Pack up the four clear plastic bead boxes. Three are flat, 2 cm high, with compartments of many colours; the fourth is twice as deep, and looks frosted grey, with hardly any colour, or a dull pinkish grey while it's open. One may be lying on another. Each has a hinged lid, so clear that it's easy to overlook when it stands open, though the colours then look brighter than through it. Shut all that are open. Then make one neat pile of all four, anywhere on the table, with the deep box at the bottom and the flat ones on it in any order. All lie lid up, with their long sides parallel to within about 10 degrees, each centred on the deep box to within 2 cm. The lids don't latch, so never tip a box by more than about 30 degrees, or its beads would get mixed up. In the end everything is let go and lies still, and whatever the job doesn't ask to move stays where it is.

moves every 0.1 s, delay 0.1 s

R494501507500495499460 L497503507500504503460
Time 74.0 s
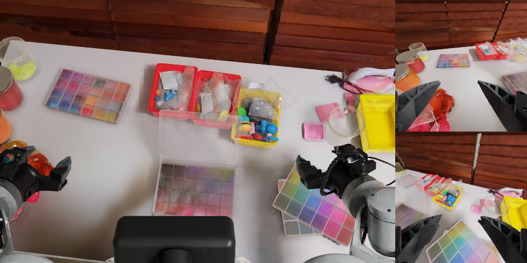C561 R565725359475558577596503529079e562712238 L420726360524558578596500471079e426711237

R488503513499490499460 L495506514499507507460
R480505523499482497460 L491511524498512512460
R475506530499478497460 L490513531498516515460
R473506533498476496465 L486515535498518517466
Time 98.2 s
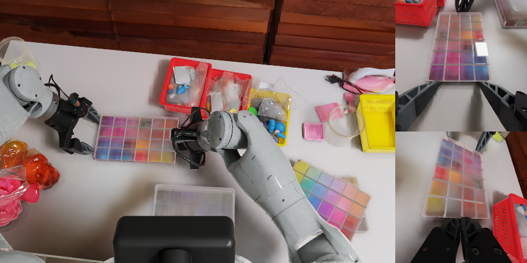C561 R488763385450581532503465594000e560713297 L436762388552585498495500400078e397673318

R493497498 L506499499
R493497498 L506499500
R493497498 L506499500
R493497498 L506499499
R494498498 L505499500
R494498498 L505499500
R494497498 L506499500
R494497498 L506499500
R494498498 L506499500
R494498498 L506499500
R492497498 L507498499
R491497498 L509498499
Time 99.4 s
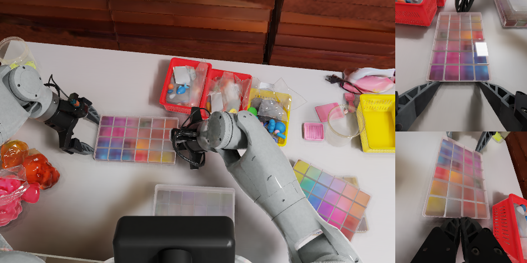C561 R488763385450580532503465594000e560713297 L436762388552585498495500400078e397673317

R491493496 L509494498
R492488494 L510489497
R493482491 L511483494
R494478489 L512479491501502498500
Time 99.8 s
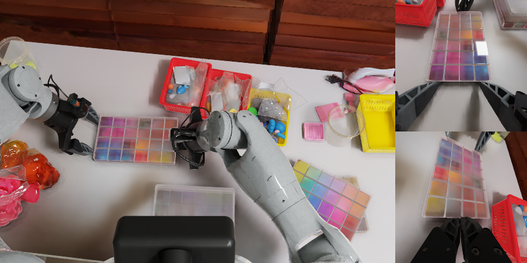C561 R488761384450581532504466594000e560713297 L436761386551586497496499400078e395671316

R495479487 L513479490501502497500
R496480487 L514480490501502497500
R495487491 L513487493
R493493496 L511492498
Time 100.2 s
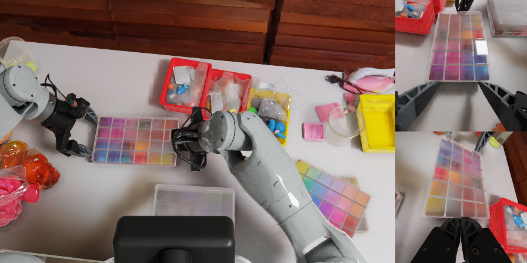C561 R489755380450581532503465594000e563713295 L437755383551586498496500400078e390668312

R493496497 L511496499
R493496497 L511496499
R493496497 L511496500
R493496497 L510496500
R493496497 L510496500
R493496498 L510496500
R493496498 L510496500
R493496498 L510496500
R493496498 L510496500
R493496498 L510496500
R493496498 L510496500
R498490490499498502500 L516489492
R503483482 L522483484
R512478471499499502500 L531477472500502497500
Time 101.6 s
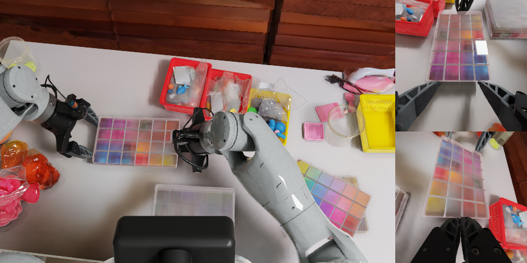C561 R490753378450581531503466594000e565712293 L438753380551586498496500400078e388667310

R517477462 L536476464500502497500
R522483455498498502500 L541480457500503497500
R524489451497498502500 L543485453500503497500
R526496449497499502500 L545492450500503497500
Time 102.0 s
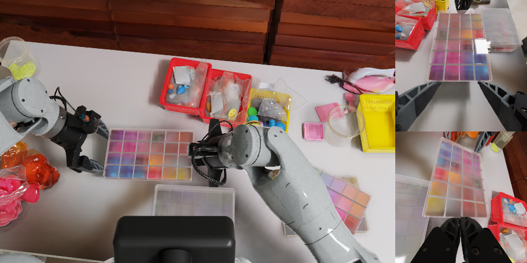C561 R500746365450581530503467594000e576711283 L448746367551586498496500400078e381664301

R526499448497499502500 L545495448500503497500
R526501447497498502500e533480451 L545497447500503497500
R526500447497498502500e532474449 L544497447499503497500e496507486
R523500451497498502500 L541496451499503497500e498509489
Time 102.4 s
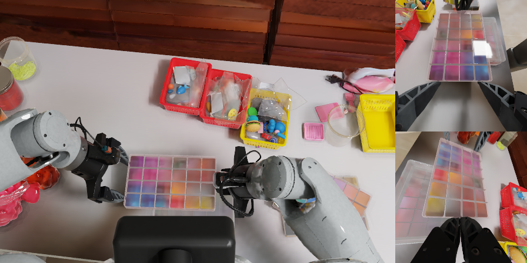C561 R513746347449582528504470595000e588705265 L461746349551586499497500400078e378663294

R519500456498498502500 L538496456500503497500
R511504467498498502500 L530500467500503497500
R504507476498498502500 L523504476499503497500
R497510486499499503500 L516509486499503497500
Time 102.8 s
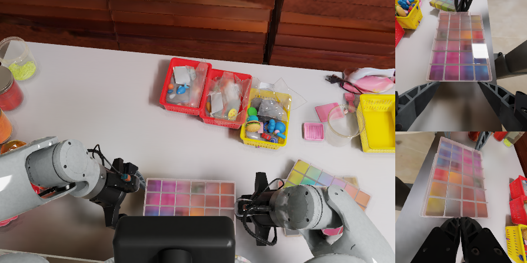C561 R523748334450582526503471596000e595696250 L471747336552586499497500400078e377666291

R494512492499499503500 L512511491500502497500
R492506495499499503500 L510506494500502497500
R491500495 L510500494499502497500
R491497496 L510497496500503497500
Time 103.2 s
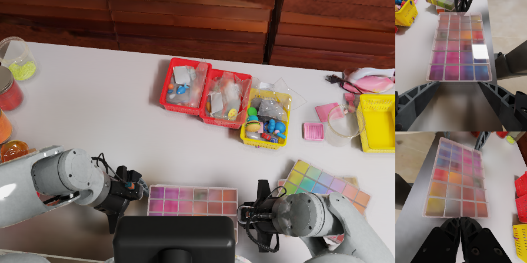C561 R524752332449582526503472596000e595695247 L472751334552586498497500400078e378667291

R491497496 L510496496500502497500
R491497496 L510496495500502498500
R491497496 L510496495500502498500
R491497496 L510496495500502497500
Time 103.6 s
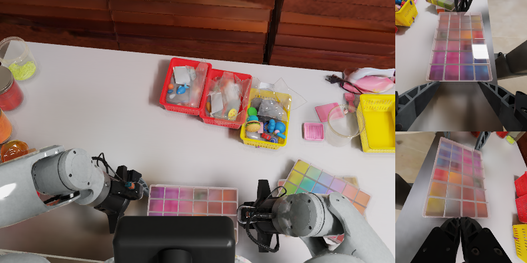C561 R524752332449582526503472596000e595695247 L472752334552586498497500400078e378667291

R491497496 L509496495500502497500
R491497496 L509496495500502497500
R491497496 L510496495500503497500
R491497496 L510496495500503497500
R491497496 L509496495500502497500
R491497496 L509496495499502498500
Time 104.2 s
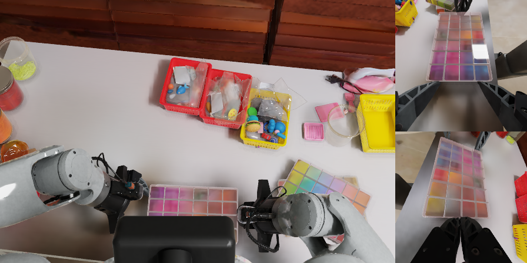C561 R524752332449582526503472596000e595695247 L472752334552585498496500400078e378667291

R496498496 L505497496
R501499497500499501500 L500499497500501499500
R506500499 L496500499
R510501500500501499500 L491502500500500501500
R511498502 L489499502
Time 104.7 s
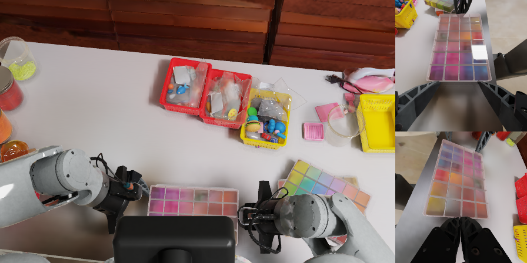C561 R524752331448582525503472596000e596694246 L472751333553585498495500400078e378667291

R510494501 L488495503
R509485504500501498500 L493485508
R508478507 L497477511
R515476520503503497500 L500475527503500502500
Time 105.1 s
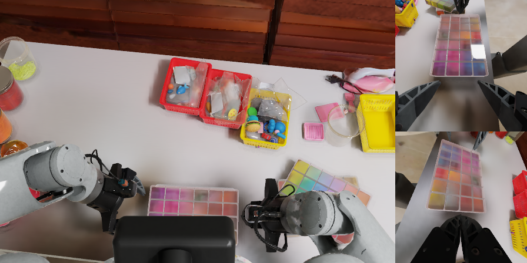C561 R527748331449583525503473596000e597693247 L469747334552585497495499400078e377665290

R523479531505505495500 L500477541504501502500
R532483542505506493500 L505482556505502502500
R538484549505506493500 L506488564505502503500
R542488554506507492500 L508495566505502503500e526516539
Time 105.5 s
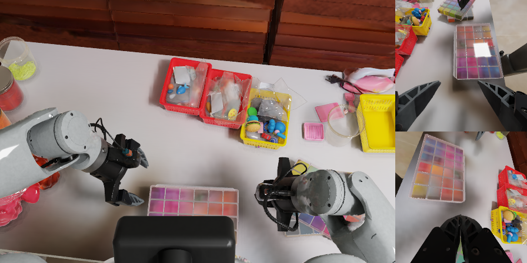C561 R536741343456584531507468595000e599692253 L471739350550587499492503400078e381666299

R543493554506508492500 L508499566505502502500e530517538
R542496552506507493500 L511502564504502501500
R542496552506507493500 L510503564504502502500
R537499552505507493500 L508502563504501503500
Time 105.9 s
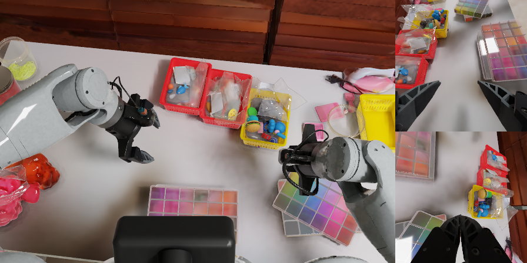C561 R553738364468585541512460591000e601692265 L477739375548588502486509401078e393671315

R531501553505507493500 L506503560504501503500
R520504551505506494500 L504502547503501502500
R510507549505505494500 L502502535e527503517
R504508539504504496500 L498502519e514504507
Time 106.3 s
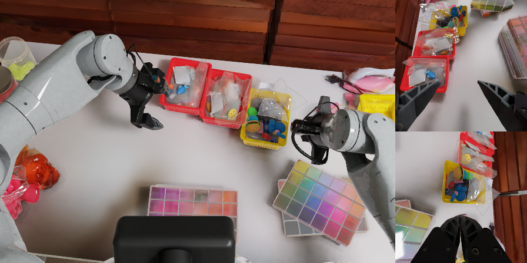C561 R564740384481585549515453587000e599694277 L481739396546589504483514402078e407671326

R501506531503503498500 L499501507
R501503517 L497502501
R500500506 L497501501
R501499501 L497501501
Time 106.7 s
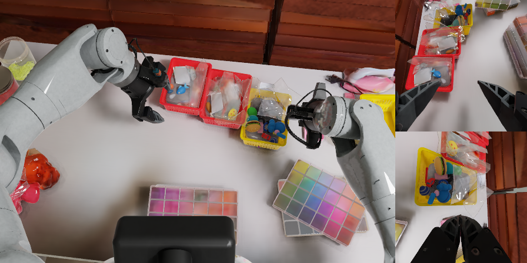C561 R565742393485584552517450585000e595696285 L481739399546589505484514402078e410672328

R502499501 L497501501
R502500501 L498501500
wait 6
R499510503
R498521506
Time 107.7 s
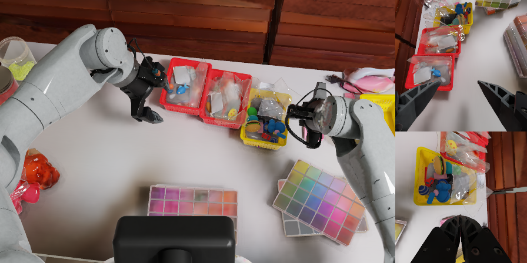C561 R565743394486584553517449585000e595697285 L480740399546589505484514402078e410672328

R494527505
R493525504
R490515502
R487506500
